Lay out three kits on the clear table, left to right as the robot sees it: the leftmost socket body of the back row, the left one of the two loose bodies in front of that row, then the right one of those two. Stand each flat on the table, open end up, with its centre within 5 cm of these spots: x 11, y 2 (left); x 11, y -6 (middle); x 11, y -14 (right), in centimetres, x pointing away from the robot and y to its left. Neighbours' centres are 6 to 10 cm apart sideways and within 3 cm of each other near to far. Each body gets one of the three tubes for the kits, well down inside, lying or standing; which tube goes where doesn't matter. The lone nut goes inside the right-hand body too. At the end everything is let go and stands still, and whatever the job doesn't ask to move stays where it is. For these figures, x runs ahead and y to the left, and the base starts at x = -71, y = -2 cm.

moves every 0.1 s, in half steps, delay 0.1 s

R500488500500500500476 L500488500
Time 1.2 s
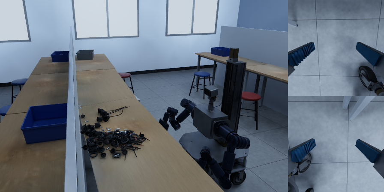C520 R543825821471596493469498595092e581803866 L589824606473595488467502594092e650803606 E500512

R500478500500500500476 L503476499
R500476500500500500494e467472512 L501472498
R500476500e463464522 L500472500e490470465
R499474504 L500472500e496466454
R500478500 L503476497
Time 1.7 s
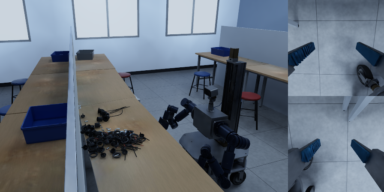C520 R543819821471596493469498595069e576798868 L589818607473596489467502594092e647799603 E500512

R500480500e473470512 L503476499
R500476500e468460521 L501474498e494468468
R499474504 L501474498e497462459
R497474501 L503472497
R498474499e470462513 L503472499
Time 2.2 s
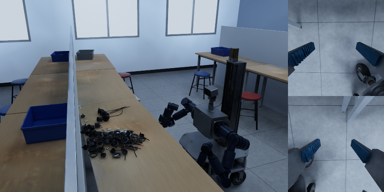C520 R543812821471596493469498595069e569791869 L589811606473596489467502594092e645791595 E500512

R500480500e477456526 L501476498e500466468
R499480504 L501476498e505458458
R500476500 L504474495
R498474499e476456515 L503474497
R498474499e479446527 L501472498e499458472
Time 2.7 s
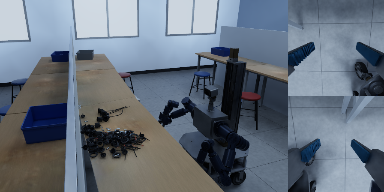C520 R543805821471596493469498595069e563783870 L589804607473596489467502595092e643783590 E500512

R499474504 L501472498e504450461
R497478501 L503476497
R498478499e486456517 L501476498
R500476500e488446523 L501474498e505454472
R497474503 L503472499e510444463
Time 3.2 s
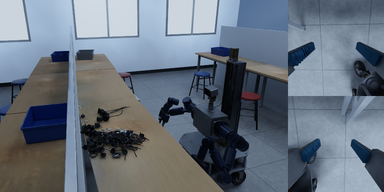C520 R544798821471596493468498595069e558772874 L589797607472595489468502595092e641774585 E500512

R497474501 L504472495
R498474499 L501472496
R498478499e490466505 L501478498e509456478
R500480500504500489500e485466495 L503478499501500490500e506436475
R499478502507502479500 L506476496505500478500
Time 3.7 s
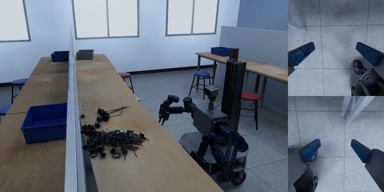C520 R544791821473596493469498595069e555764875 L589790607474596489468502595092e642762579 E500512

R500476500509502478500 L503474497507500477500
R503476499508500475500 L502474501507502477500e496424494
R500472500504500487500 L503468499504502487500e504424487
R500472500 L503466497
R500472500 L503470499
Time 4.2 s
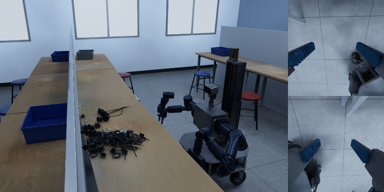C520 R544785821489599499469498595069e551758868 L589783607490599495468502595092e640746577 E500512

R498470499 L503470499
R498472499 L503472499e509450492
R500472500 L503472499e509448490
R500472500 L501468496
R497472501 L501470498
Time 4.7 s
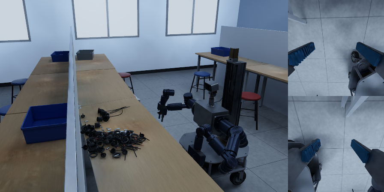C520 R544778821489599499469498595069e550751867 L589776607490599495468502595092e641736576 E500512

R497472501 L501470498
R500472500 L501470498
R500472500 L503470499
R498472499 L503470499
R498472499 L501470498
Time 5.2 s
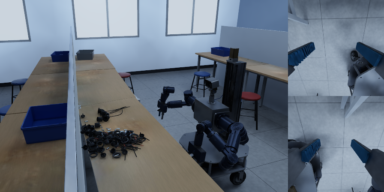C520 R544770821489599499469498595069e550744867 L589769607490599495468502595092e641729576 E500512

R499472502 L500470500
R499470502 L502470501
R498472499 L503470499
R498472499 L501470498
R500472500 L501470498
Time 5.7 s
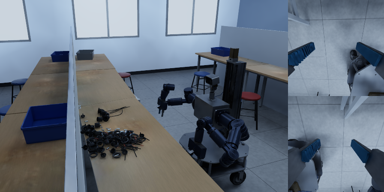C520 R544763821489599499469498595069e550736867 L589761607490599495468502595092e642721576 E500512

R500472500 L503470499e503460497
R497472501 L503472499e503460497
R497472501 L501470498
R500472500 L500470500
R500470500 L500470500
